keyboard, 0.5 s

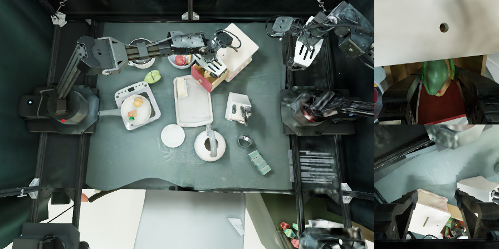R 343 695 344, -1 100 0, -40 0 -92, 60. L 93 883 381, 26 97 0, 67 -18 -72, 42. Camera 946, -1 98 18, 100 1 0

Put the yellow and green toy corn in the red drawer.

L> s1 l1 z15
